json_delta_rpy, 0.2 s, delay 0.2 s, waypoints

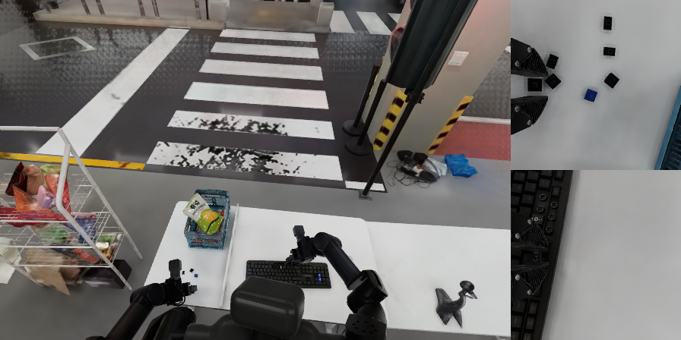R 477 -147 52, 15 17 -98, 20 -97 -13, 14. L 313 351 36, 35 -10 -93, 21 -96 18, 23. Camera -101 31 1332, 69 3 -72, 6 -100 2

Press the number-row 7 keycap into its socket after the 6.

{"right": {"position": {"x": 2.9, "y": 0.1, "z": -5.8}, "rotation": {"roll": -9.2, "pitch": 6.3, "yaw": -9.0}, "grip": 0.00}, "left": {"position": {"x": 0.6, "y": -5.1, "z": -5.7}, "rotation": {"roll": 10.5, "pitch": 0.7, "yaw": -0.8}, "grip": 0.25}}
